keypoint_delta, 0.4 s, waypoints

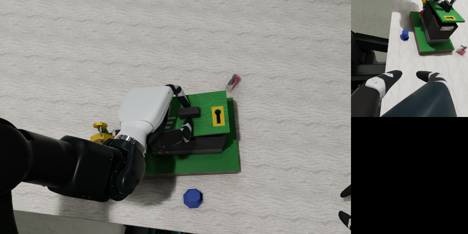R 276 780 122, -70 68 21, 13 -17 98, 21, tips -7 72 199, 0 111 197, -12 80 139, -35 88 135, -57 99 133. L 24 830 299, 70 71 5, -6 -1 100, 14, tips -15 91 187, -7 158 172, 5 111 123, 28 117 119, 51 127 115. Camera 1006, 0 94 33, 100 0 0

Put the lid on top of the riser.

R500500500499501495501499506t500501500i500499500 L499501500486512485485511512t500500500i500499500
